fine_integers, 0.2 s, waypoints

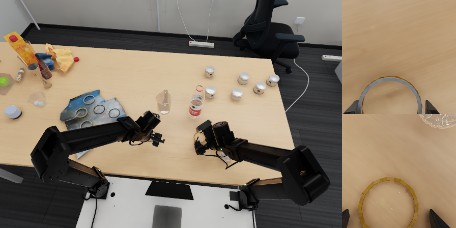R 256 -127 13, 51 42 -75, 63 -77 -1, 72. L 239 118 47, 41 -14 -90, -33 -94 0, 58. Camera -158 1 867, 54 3 -84, 6 -100 1
25627,-12740,1261,-25754,-9142,-9686,7234,23900,11849,4741,29521,-5064,6675,5799

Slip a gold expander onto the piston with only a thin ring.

26161,-12218,971,-25036,-9992,-9822,6744,23805,11906,4709,29596,-4862,6645,4582
